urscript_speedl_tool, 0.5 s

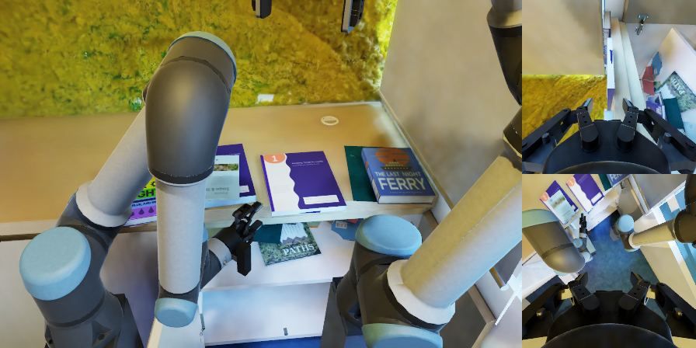R 43 120 410, 0 100 0, 87 0 -49, 85. L -10 760 798, 59 1 81, -1 100 -1, 60. Camera 1183, 0 61 79, 100 0 0

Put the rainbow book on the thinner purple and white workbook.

speedl(in_tool([0.000, 0.000, 0.000, 0.00, 0.00, 0.00]), a=5) # right
rq_move(0) # right
speedl(in_tool([-0.093, 0.002, -0.048, 0.02, -0.68, -0.01]), a=5) # left
rq_move(76) # left
